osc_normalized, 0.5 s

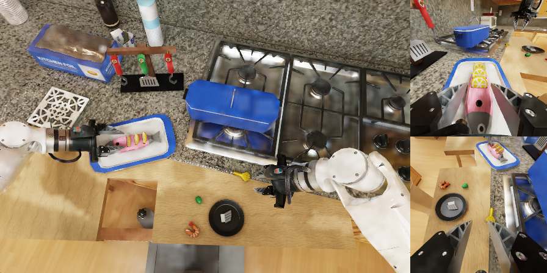R 352 -206 98, 7 57 -82, 100 -10 1, 33. L 489 249 50, 24 -83 -50, -96 -27 -1, 49. Camera 174 -56 849, 40 2 -92, 5 -100 0

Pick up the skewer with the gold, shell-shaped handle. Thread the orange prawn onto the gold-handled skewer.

[0.264, 0.139, -0.216, 0.079, 0.001, -0.299, 0.26, -0.154, -0.050, 0.142, 0.067, -0.119, -0.299, -0.16]
